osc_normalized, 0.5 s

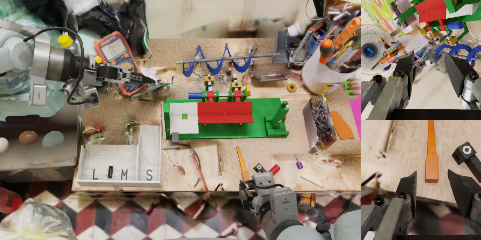R 326 -127 23, 65 12 -75, 19 -98 1, 35. L 504 130 231, 12 -87 -49, 50 48 -72, 35. Camera 103 46 844, 44 1 -90, 1 -100 -1

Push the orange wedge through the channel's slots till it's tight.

[0.052, 0.007, -0.057, 0.000, 0.000, 0.000, 0.32, 0.000, 0.000, 0.000, 0.000, 0.000, 0.000, 0.22]
